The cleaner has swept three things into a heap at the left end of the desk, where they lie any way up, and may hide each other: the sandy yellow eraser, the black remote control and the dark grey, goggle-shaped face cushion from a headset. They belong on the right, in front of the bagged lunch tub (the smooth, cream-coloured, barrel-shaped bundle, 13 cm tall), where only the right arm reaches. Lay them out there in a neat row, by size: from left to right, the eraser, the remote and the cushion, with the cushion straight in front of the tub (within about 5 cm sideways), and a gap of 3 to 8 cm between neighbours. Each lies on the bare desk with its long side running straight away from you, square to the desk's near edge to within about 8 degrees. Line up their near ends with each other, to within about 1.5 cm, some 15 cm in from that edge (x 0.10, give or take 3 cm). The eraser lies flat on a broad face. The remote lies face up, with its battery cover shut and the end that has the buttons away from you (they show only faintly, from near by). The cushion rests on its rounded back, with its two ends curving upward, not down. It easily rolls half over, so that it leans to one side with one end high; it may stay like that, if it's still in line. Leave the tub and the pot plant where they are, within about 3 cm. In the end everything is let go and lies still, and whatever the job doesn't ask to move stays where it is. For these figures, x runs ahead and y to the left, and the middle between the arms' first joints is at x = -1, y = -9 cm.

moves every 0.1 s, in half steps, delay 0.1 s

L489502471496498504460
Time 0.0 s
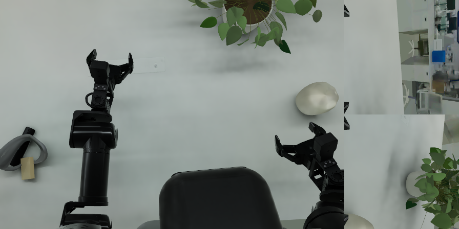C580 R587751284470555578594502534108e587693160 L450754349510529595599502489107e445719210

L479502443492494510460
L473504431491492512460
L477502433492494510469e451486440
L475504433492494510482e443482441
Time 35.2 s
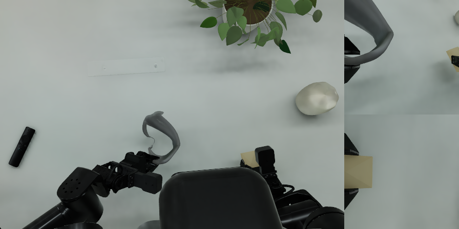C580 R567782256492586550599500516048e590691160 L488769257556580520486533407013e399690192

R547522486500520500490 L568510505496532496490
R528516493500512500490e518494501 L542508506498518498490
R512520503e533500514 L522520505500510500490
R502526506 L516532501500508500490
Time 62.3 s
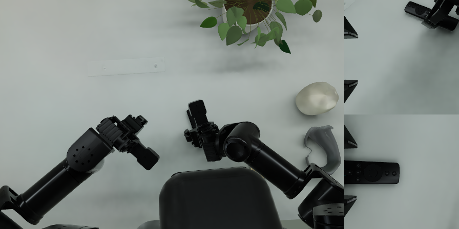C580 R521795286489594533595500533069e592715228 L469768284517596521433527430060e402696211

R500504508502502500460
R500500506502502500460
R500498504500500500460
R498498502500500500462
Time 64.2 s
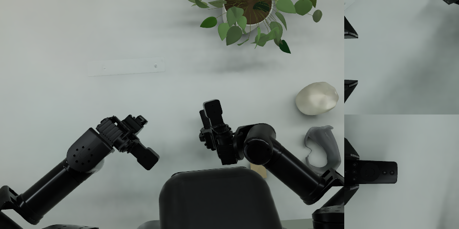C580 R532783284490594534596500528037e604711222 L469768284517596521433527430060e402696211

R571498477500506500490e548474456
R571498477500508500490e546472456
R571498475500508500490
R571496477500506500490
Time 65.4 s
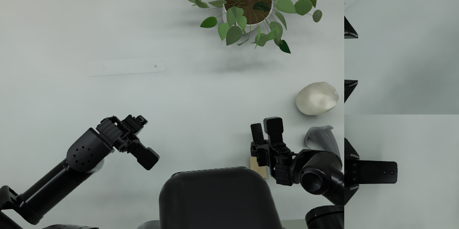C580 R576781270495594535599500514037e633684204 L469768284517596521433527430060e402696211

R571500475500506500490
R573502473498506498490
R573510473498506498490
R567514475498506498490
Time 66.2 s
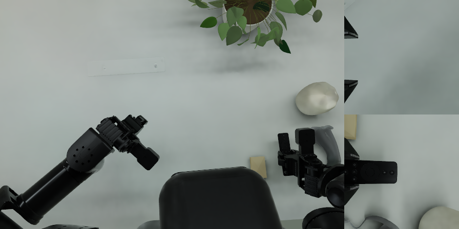C580 R597787263497594534600500508037e639672200 L469768284517596521433527430060e402696211

R508524502
R502520500
R502516504
R500512504
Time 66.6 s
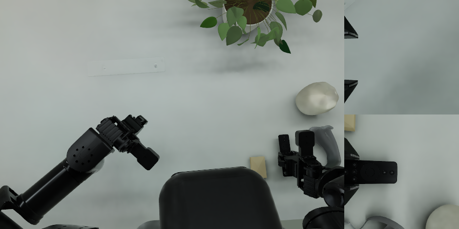C580 R598791262498594535600500507037e637676198 L469767284517596521433527430060e402696211

R500512504
R498512504
R498510504
R498510504
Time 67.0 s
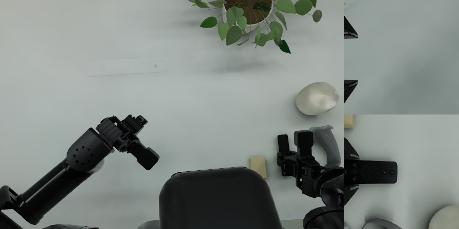C580 R598794263498594535600500507037e635678198 L469767284517596521433527430060e402696211

R500506502
hold
hold
hold
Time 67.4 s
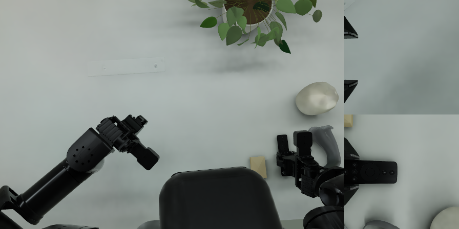C580 R598795263498594535600500507037e635679198 L469767284517596521433527430060e402696211

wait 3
R498500502500500500526
R498500502500500500526
R500500502500500500522
R500500498498500500507
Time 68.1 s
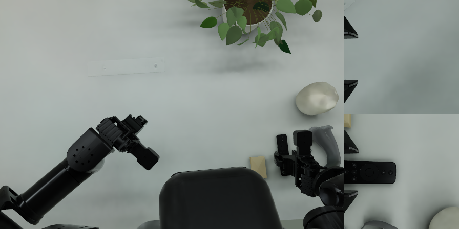C580 R598794263498593536600500507060e635679198 L469767284517596521433527430060e402696211

hold
hold
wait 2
R500472496
R500446490
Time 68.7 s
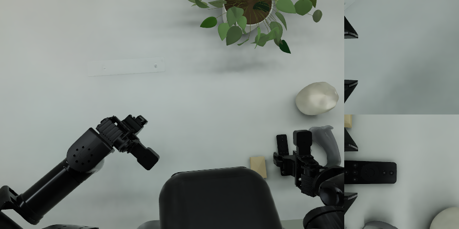C580 R597792263498594535600500507061e636676198 L469767284517596521433527430060e402696211

R503434486
R503436482
R503436484
R501436484
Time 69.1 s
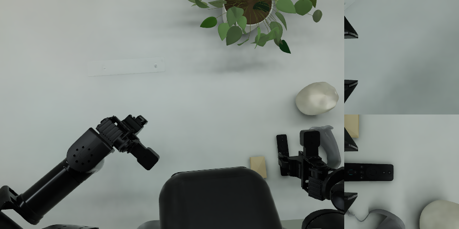C580 R598778262498593535600500507061e641664199 L469767284517596521433527430060e402696211

R501434484e505450470
R503434484e494462448
R504460490
R504488496
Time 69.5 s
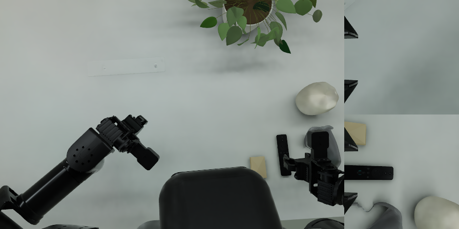C580 R598767260498594535600500507061e642656196 L469767284517596521433527430060e402696211

R502502496
R500502496
R500502496
hold
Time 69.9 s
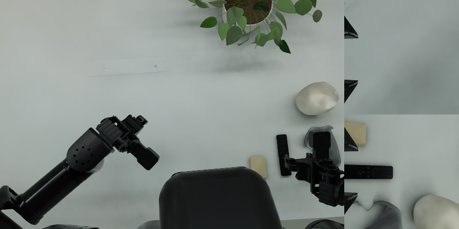C580 R598767260498594535600500507061e642655195 L469767284517596521433527430060e402696211

hold
hold
hold
hold
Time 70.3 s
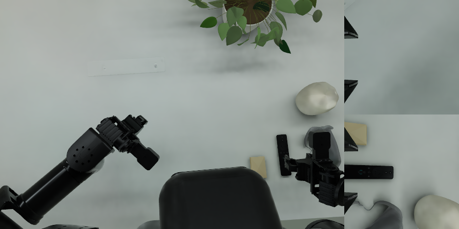C580 R598767259498594535600500507061e642655195 L469767284517596521433527430060e402696211

hold
hold
hold
hold
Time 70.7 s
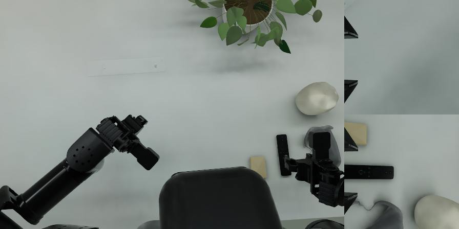C580 R598767259498594535600500507061e642655195 L469767284517596521433527430060e402696211

hold
hold
hold
hold
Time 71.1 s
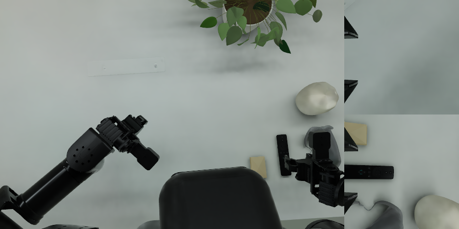C580 R598767259498594535600500507061e642655195 L469767284517596521433527430060e402696211

done
